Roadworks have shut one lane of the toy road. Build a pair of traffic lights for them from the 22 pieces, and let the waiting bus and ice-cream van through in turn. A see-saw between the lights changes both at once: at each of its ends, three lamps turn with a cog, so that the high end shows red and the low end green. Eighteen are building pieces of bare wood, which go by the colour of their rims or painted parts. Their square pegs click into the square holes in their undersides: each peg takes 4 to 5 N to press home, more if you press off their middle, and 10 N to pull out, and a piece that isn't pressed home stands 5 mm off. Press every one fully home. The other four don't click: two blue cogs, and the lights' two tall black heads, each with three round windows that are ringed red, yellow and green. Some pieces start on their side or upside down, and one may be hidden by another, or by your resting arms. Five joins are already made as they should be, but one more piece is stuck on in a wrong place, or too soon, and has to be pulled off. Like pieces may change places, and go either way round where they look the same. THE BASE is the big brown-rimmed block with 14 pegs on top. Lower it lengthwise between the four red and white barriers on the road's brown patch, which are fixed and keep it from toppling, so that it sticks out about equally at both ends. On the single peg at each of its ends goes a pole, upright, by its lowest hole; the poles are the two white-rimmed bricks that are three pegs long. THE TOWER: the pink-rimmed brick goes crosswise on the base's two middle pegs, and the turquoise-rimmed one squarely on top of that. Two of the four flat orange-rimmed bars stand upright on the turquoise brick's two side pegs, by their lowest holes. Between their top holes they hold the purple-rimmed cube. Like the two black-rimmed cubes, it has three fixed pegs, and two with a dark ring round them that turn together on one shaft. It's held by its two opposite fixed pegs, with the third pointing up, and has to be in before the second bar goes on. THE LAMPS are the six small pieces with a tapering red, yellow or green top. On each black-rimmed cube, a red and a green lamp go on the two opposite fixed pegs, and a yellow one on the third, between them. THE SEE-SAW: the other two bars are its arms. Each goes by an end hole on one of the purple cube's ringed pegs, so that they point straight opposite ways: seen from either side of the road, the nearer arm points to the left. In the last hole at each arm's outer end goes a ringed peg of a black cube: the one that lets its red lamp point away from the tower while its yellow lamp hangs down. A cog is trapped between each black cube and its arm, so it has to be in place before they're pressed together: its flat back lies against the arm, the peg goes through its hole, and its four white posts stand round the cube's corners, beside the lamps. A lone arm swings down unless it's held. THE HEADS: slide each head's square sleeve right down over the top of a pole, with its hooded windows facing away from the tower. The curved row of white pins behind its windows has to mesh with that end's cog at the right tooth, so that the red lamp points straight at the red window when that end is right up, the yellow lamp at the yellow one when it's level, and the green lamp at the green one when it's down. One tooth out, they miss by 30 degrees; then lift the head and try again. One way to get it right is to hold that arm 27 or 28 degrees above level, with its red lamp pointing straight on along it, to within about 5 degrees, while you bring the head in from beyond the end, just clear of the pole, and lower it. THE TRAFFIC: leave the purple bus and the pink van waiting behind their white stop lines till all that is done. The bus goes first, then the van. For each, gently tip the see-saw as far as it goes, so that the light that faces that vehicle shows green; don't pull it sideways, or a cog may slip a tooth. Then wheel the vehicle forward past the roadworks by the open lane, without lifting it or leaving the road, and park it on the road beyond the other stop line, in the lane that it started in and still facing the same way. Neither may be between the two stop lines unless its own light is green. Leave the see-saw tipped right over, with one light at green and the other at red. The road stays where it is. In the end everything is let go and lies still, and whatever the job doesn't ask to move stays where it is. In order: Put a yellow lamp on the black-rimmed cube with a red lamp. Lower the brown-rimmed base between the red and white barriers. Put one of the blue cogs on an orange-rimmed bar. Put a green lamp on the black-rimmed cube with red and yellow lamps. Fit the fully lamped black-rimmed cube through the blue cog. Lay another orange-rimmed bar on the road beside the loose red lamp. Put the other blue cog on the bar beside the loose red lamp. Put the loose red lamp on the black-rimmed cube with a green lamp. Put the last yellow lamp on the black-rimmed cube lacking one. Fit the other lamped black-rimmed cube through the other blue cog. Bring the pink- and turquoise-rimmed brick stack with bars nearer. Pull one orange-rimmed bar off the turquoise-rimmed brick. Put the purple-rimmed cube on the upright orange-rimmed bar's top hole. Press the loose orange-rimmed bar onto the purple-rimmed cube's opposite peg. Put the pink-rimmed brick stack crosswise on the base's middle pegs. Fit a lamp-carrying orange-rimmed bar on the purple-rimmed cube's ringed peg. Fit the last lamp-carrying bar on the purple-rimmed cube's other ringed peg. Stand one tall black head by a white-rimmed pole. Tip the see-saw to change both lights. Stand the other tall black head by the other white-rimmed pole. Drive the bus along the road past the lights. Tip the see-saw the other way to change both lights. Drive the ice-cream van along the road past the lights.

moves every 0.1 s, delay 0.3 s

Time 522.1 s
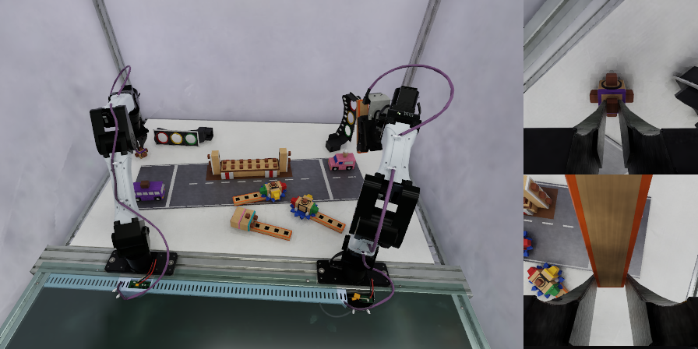C544 R577649436485562577598502518031 L374697500469591528569501573013

R469512530503505519490 L520458506507506500490
R470510528504504518490 L523457505507507500490
R466510527503504519490 L532447506511510500490
R465510525503504521490 L539439506514513501490
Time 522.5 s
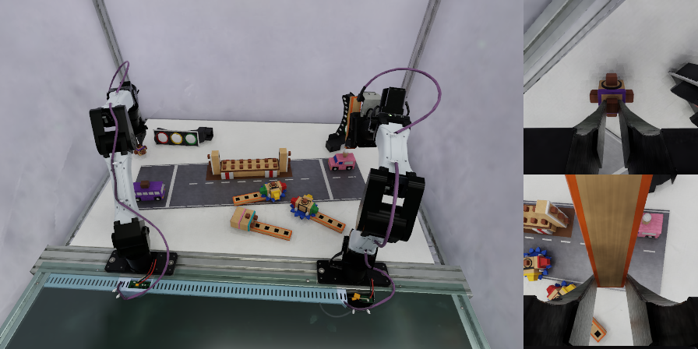C544 R569652444478557579597515517031 L374694500469591528569501573013

R467508522503503519490 L538441506514513500490
R465508520502503519490 L540439509517514500490
R464506518502502519490 L540442510518515500490
R463505516502502519490 L540448506517514500490
